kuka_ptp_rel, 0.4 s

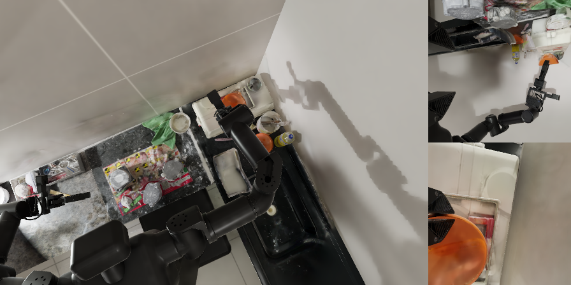R joints -39 -86 47 -97 -82 57 -8, 427 -551 210, 36 -14 -92, 13 -97 20, 6. L joints -50 63 -76 -79 83 55 -81, 297 194 255, -23 -97 -3, -9 -1 100, 54. Camera 134 -370 1490, 13 -5 -99, -39 -92 0

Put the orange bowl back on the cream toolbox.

R: PTP_REL {A1 3.17, A2 2.27, A3 -4.51, A4 5.92, A5 6.91, A6 0.40, A7 6.01}
R: GRIP(0.0)
L: GRIP(55.0)
